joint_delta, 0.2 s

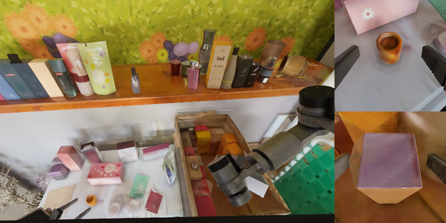R joints -14 89 -21 -111 44 117 145, 447 -294 154, 62 -42 -67, -55 -83 1, 80. L joints 120 106 -108 -126 -42 62 62, 326 339 66, 71 -38 -59, -47 -88 0, 66. Torso joints 656. Base. Head 0 41. Camera 143 -1 724, 75 -1 -67, -2 -100 0

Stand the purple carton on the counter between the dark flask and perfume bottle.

R489503488510487491501495 L500500500500500500500501 B500500500 E500499
